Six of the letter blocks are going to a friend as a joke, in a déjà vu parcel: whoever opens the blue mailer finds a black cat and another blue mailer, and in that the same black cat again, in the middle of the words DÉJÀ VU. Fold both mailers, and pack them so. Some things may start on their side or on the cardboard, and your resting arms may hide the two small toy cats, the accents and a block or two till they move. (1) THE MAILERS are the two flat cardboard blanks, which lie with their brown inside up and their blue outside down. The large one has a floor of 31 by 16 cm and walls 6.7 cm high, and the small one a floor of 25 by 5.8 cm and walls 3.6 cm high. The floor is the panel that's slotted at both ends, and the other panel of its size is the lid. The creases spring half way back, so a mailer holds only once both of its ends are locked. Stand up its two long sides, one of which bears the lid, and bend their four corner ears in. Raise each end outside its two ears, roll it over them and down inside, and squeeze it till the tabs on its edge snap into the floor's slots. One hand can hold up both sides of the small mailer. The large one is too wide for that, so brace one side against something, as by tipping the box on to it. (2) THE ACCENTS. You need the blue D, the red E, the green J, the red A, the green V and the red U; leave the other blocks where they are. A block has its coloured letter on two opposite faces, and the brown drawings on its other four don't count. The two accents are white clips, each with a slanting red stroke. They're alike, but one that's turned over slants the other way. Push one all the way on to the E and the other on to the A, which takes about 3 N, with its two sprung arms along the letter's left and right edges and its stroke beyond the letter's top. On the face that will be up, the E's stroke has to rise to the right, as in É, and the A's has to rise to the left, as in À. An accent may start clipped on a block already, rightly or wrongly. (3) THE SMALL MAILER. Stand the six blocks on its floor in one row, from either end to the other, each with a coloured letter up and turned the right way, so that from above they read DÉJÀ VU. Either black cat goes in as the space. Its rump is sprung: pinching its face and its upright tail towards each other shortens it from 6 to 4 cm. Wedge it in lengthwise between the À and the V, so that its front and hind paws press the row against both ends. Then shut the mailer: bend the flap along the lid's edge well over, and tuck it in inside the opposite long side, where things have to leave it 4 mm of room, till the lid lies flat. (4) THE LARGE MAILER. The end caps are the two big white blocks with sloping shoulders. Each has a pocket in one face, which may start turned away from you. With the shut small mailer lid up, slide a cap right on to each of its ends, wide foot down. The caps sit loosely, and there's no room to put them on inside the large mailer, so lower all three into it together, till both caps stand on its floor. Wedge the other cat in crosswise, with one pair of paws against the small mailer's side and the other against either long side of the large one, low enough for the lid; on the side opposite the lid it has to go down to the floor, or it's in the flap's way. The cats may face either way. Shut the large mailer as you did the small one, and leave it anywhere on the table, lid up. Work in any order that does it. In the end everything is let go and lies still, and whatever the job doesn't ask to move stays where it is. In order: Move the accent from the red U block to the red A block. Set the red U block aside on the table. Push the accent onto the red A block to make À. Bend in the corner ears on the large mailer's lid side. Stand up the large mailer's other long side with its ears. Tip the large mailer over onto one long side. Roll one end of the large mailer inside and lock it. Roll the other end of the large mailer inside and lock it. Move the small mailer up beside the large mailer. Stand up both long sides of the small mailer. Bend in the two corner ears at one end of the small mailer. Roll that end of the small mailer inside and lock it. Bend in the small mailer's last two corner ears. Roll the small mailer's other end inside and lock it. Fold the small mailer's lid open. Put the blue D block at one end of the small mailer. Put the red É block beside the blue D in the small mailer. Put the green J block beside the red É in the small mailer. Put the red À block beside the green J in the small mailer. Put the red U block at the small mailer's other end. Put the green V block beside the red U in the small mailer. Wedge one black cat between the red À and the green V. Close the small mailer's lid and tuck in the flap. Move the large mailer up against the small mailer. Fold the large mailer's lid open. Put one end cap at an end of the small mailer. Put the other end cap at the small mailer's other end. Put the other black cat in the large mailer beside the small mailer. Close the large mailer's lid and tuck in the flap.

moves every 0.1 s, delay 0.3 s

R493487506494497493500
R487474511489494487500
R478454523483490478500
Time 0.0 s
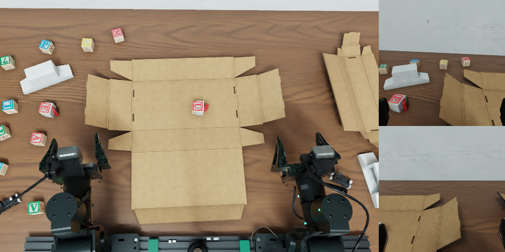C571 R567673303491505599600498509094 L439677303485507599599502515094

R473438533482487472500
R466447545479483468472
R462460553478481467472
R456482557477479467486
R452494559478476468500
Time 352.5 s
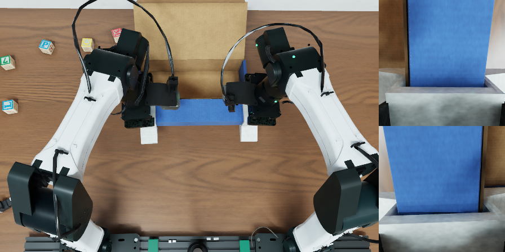C571 R542686329481598507498493600081 L478685327522597508504507400081

R497505544503500498490 L492506542502502503490
R496507536502500497490 L496508534501503503490
R499515519 L499516518500503503490
R501521508 L499523507499502503490
R502518501 L500520500498501502490
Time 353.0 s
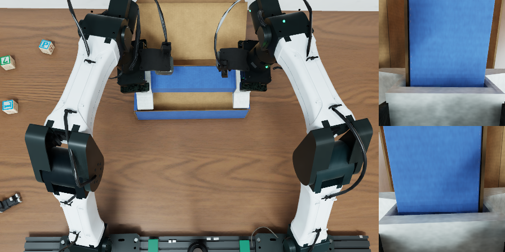C571 R539686349480597512498487599081 L475685347523596514504513401081

R502516496497500497490 L500518495496501502490
R503513494496500497490 L501516493496501502490
R503512495497500497490 L501515493496501502490
R502512495497500497490 L501515493496501502490
R502512495497500497490 L501515493496501502490
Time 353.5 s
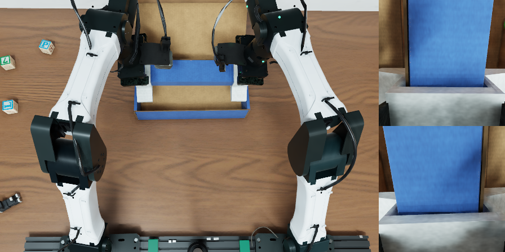C571 R538688354481597515498485599081 L474687352523596516504516401081

R502510496497500497490 L500512494497501503490
R502508497498500498490 L500509496498501503490
R502505498 L500506498
R502502499 L499503500
L498501500
L498500501
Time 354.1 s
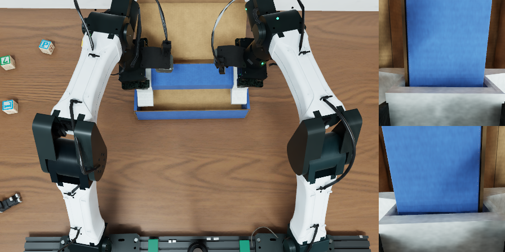C571 R539691352481598511498488599081 L475690350522597513503512401081

L497500501
L498500501
L498500501
L498500501
hold
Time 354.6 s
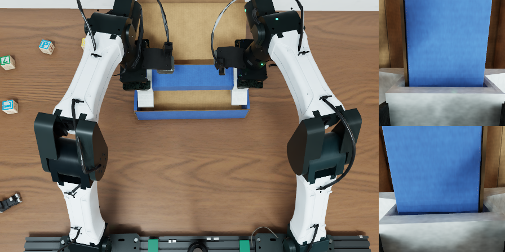C571 R538691352482598511498488599081 L475691350521597513502512401081

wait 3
R501499500 L498500500
R501498500 L498501500
R502501499 L498502500
R502503499 L497503499
R502507498 L497505498
R502509497 L497507497501500500490
R500507494 L498506496
R498504492501499499490 L498502494
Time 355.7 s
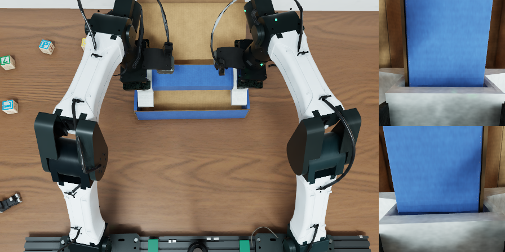C571 R538693352482598511498488599081 L475692350521597513502513401081

R497498492 L501494493
R498492491 L504490493503501499490
R498487491503500501490 L505486493504501499490
R497484491503500502490 L505482493504501499490
R497485499502500502490 L502482500504500498490
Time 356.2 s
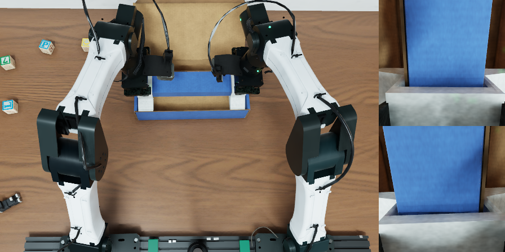C571 R538700350484598509497491599081 L475698348520597510502510400081

R498489506501500503490 L500485507503499497490
R498491508500500503490 L499487508500499497490
R499496508497501503490 L499489509498499497490
R500504505495501502490 L500496508497499497490
R501507503494501502490 L500500506496499497490
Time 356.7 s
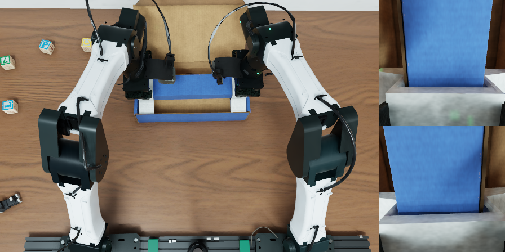C571 R538698349484598509497491600081 L475699347519598509501509400081

R502514497493501502490 L499508499494499497490
R504519492492501502490 L498513494494499497490
R504522491493501502490 L498517494495499497490
R504525491494501502490 L498520493496499497490
R504524495497501502490 L498521497498499497490
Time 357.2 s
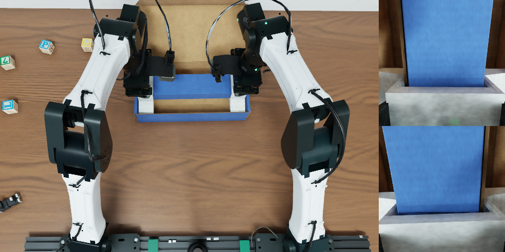C571 R538702350485599502497498600081 L475702348518598502501502400081

R504521497498501502490 L498519498499499497490
R503516499 L498513500
R503514501499501502490 L498510502
R503511500 L498506502
R503508498 L498504500
